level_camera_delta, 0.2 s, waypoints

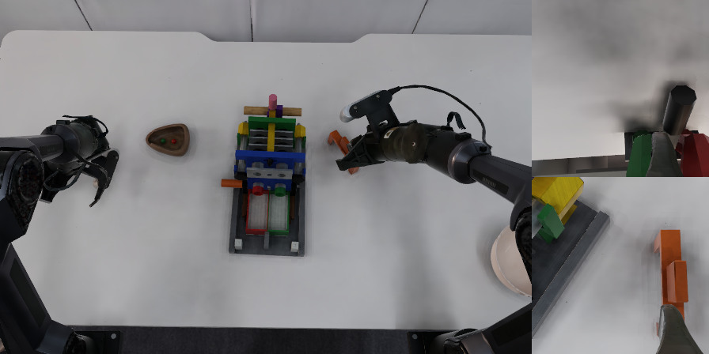R 183 749 380, -25 87 43, 87 0 50, 28. L -433 800 350, -62 77 11, -17 0 -98, 40. Camera 858, 0 92 38, 100 0 0

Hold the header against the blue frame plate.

R500500500500500500499 L500500500500500500501
